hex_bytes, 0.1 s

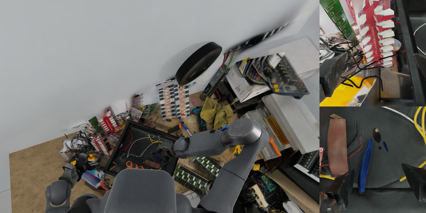R 40 1290 356, -33 94 13, 24 -5 97, 69. L -338 1163 331, 27 59 76, 94 2 -35, 88. Camera 1351, 2 88 48, 100 -2 0

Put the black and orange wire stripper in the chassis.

81D85A75C82B805797882800800800800800800000
